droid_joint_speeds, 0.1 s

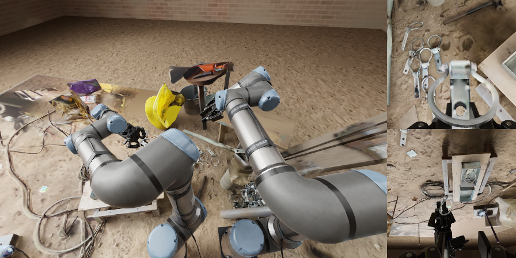R joints 276 -87 -95 -88 142 92, 457 -35 559, -8 78 -62, -100 -7 4, 44. L joints -47 -96 -101 -88 69 174, 483 299 349, 6 -43 -90, -78 55 -32, 24. Camera -114 27 1090, 68 -2 -73, -5 -100 -3

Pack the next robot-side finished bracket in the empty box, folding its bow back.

[0.00, 0.00, 0.00, 0.00, 0.00, 0.00, 0.50, 0.43, -0.20, -0.06, 0.20, 0.20, -0.24, 1.00]
